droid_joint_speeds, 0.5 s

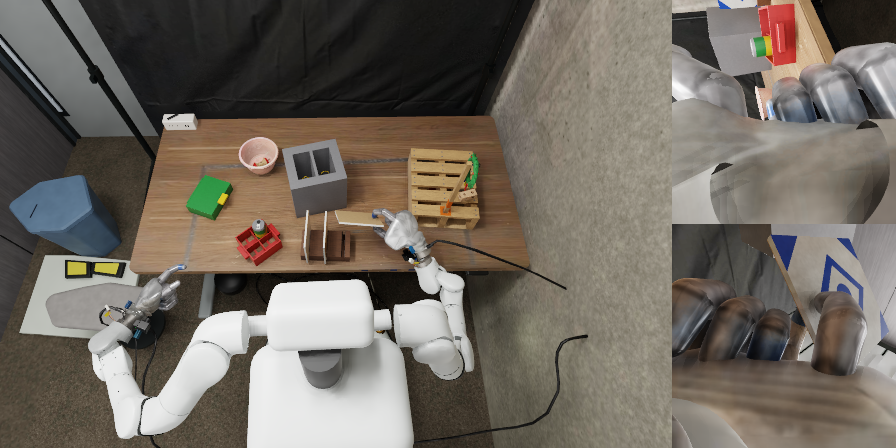R joints -70 -21 9 -79 -66 64 -50, 424 -164 202, 42 89 -19, -74 22 -63, 4, tips -42 -162 213, -44 -188 216, -19 -163 137, 2 -167 131, 22 -172 125. L joints 98 37 -33 -75 -46 -11 -62, 272 461 130, 23 -97 7, 75 13 -65, 90, tips -54 115 214, -58 225 215, -11 152 136, 10 155 132, 31 158 127. Camera -188 -30 1350, 46 -1 -89, -4 -100 -1

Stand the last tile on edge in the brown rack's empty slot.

[0.04, -0.31, -0.02, -0.30, -0.28, -0.11, 0.06, 1.00, 0.000, 0.000, 0.000, 0.000, 0.000, 0.000, 0.000, 0.000, 0.000, 0.000, 0.000, 0.000, 0.000, 0.000, 0.000, 0.00, 0.00, 0.00, 0.00, 0.00, 0.00, 0.00, 0.05, 0.000, 0.000, 0.000, 0.000, 0.000, 0.000, 0.000, 0.000, 0.000, 0.000, 0.000, 0.000, 0.000, 0.000, 0.000]
